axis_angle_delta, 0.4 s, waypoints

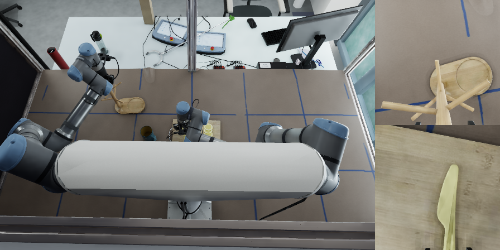R 458 44 40, -1 0 -100, -15 99 0, 45. L 658 523 294, 1 0 -100, -17 -99 -1, 60. Camera -189 -13 1516, 42 2 -91, 1 -100 -2

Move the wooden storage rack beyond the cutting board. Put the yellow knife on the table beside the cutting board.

right position: 0.1 0.1 0.0; rotation: 0.66 -0.27 -0.70 0.1; gripper: 4.5
left position: -0.1 0.2 -0.9; rotation: 0.50 0.80 0.33 0.2; gripper: 6.0
